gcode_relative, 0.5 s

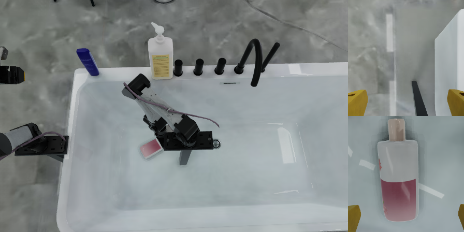R 110 -193 148, -2 -4 -100, -87 -48 4, 93. L 215 367 679, 40 0 -92, 0 -100 0, 74. Camera -279 -222 1495, 36 -3 -93, -4 -100 2

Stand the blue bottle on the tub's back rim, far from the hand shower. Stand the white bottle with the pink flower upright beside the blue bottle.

T1 G91 G1 X-1.3 Y-1.3 Z-16.6 A0.3 B0.1 C-0.4 S93.6
T2 G91 G1 X0.0 Y0.0 Z0.0 A0.0 B0.0 C0.0 S73.6
